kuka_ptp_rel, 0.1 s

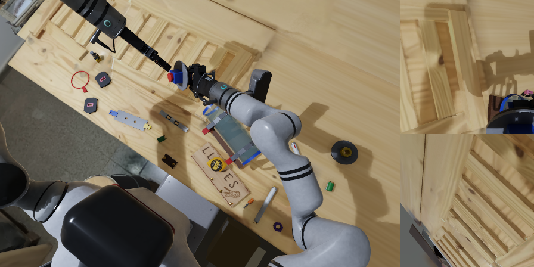R joints 65 91 -116 -74 -83 -47 269, 420 130 220, 20 84 -50, -64 -28 -71, 28. L joints -63 -43 131 62 46 84 -185, 398 201 262, 12 -52 -84, -20 -85 49, 41. Camera 228 -95 763, 11 19 -97, 54 -84 -10

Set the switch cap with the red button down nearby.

R: PTP_REL {A1 -1.29, A2 -2.93, A3 0.09, A4 -3.62, A5 -0.50, A6 -0.19, A7 4.69}
R: GRIP(0.0)
L: PTP_REL {A1 -0.06, A2 -0.02, A3 0.02, A4 -0.07, A5 0.02, A6 0.04, A7 0.00}
L: GRIP(40.5)
